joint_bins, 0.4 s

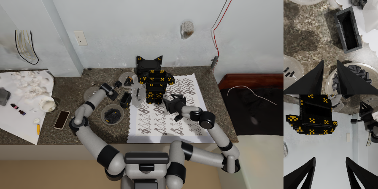R joints 19 88 101 -141 -13 -56 -34, 337 -137 389, 80 45 -39, -47 88 4, 58. L joints -81 47 -73 -82 62 56 -24, 522 225 116, 29 -15 -95, -65 -76 -8, 26. Camera -121 22 1140, 54 -1 -84, -1 -100 0

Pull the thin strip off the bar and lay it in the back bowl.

127 160 107 130 73 144 195 138 112 144 107 107 97 139 85 72
